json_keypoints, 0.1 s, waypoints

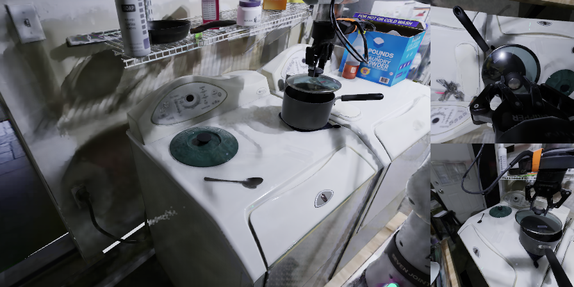R 525 -303 211, -6 4 -100, -7 100 4, 54. Camera 0 525 561, 65 -48 -58, -59 -80 0
{"arm": {"points": [532.3, -307.3, 331.0, 528.2, -339.6, 209.6, 522.7, -265.5, 212.9]}}

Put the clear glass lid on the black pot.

{"arm": {"points": [528.4, -316.9, 342.0, 530.0, -333.2, 221.9, 526.6, -299.3, 222.1]}}
